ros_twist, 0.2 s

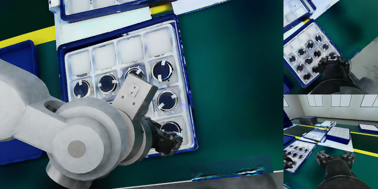R 296 -344 166, 77 21 -60, 27 -96 1, 102. L 181 -70 40, 8 -11 -99, -62 -78 4, 45. Camera 114 -225 697, 22 29 -93, -12 -94 -32

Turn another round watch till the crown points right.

right_twist: {linear: {x: 0.000, y: 0.000, z: 0.000}, angular: {x: 0.00, y: 0.00, z: 0.00}}
right_gripper: {position: 0.102}
left_twist: {linear: {x: 0.000, y: 0.000, z: 0.000}, angular: {x: 0.02, y: -0.03, z: 0.01}}
left_gripper: {position: 0.034}
